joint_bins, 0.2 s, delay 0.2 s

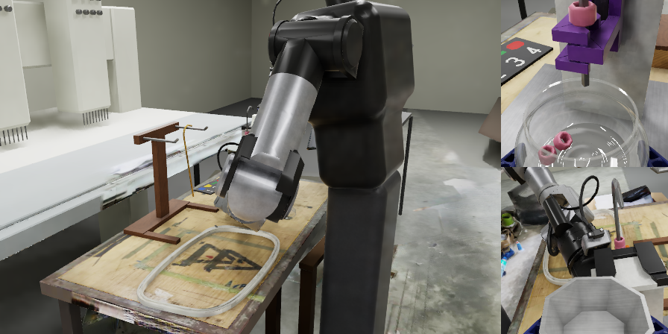R joints -51 -82 68 -85 10 -79 -21, 287 -169 239, -19 96 -19, 98 17 -14, 58. L joints -7 40 -52 -100 -11 -11 59, 289 -31 37, 48 -85 -21, -87 -49 0, 72. Camera -344 993 497, 49 -82 -30, -86 -52 0

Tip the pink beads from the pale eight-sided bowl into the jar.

125 130 126 132 130 127 125 126 128 128 128 128 128 128 128 78
